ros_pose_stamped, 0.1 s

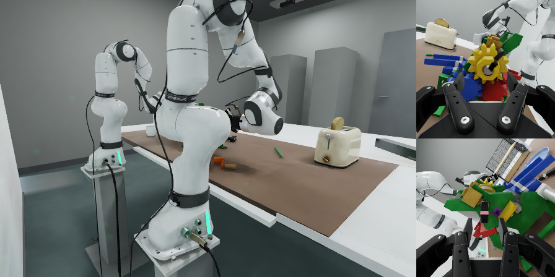R 399 -111 189, 2 100 0, 55 -2 -84, 42. L 411 213 190, -1 -100 -3, -95 0 31, 69. Camera -346 -914 327, 62 75 -22, 77 -64 0
right_pose: {position: {x: 0.3989, y: -0.1113, z: 0.1892}, orientation: {x: -0.681, y: -0.195, z: -0.209, w: 0.674}}
right_gripper: {position: 0.0421}
left_pose: {position: {x: 0.4114, y: 0.2132, z: 0.1900}, orientation: {x: 0.579, y: -0.424, z: 0.406, w: 0.566}}
left_gripper: {position: 0.0688}

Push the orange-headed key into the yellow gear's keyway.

right_pose: {position: {x: 0.3916, y: -0.1446, z: 0.1964}, orientation: {x: -0.701, y: -0.222, z: -0.149, w: 0.661}}
left_pose: {position: {x: 0.4167, y: 0.2414, z: 0.1873}, orientation: {x: 0.605, y: -0.470, z: 0.368, w: 0.527}}
left_gripper: {position: 0.0692}
